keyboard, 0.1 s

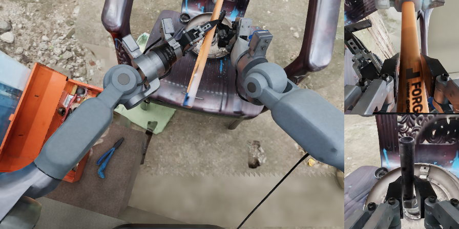R 166 642 428, -25 47 84, 96 20 17, 15. L 119 521 347, 79 9 61, 19 -98 -10, 25. Camera 709, 1 98 19, 100 -1 0

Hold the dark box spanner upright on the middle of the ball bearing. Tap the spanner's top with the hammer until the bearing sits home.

R> d1 f1 w2 i1 q1 l1 x15 L> d1 k1 l1 x25
